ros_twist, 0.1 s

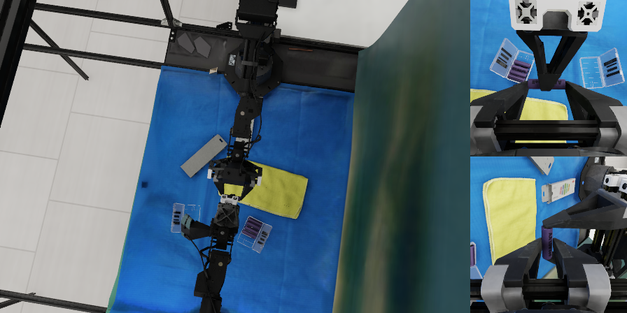R -2 -18 189, 0 77 -64, -1 64 77, 12. L 0 -2 191, 0 -76 -65, -100 -1 1, 48. Camera 25 -94 1302, -3 18 -98, 99 16 0

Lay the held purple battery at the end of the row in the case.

right_twist: {linear: {x: 0.001, y: -0.002, z: 0.004}, angular: {x: 0.00, y: 0.00, z: 0.00}}
right_gripper: {position: 0.006}
left_twist: {linear: {x: 0.003, y: -0.003, z: 0.005}, angular: {x: 0.00, y: 0.00, z: 0.00}}
left_gripper: {position: 0.042}
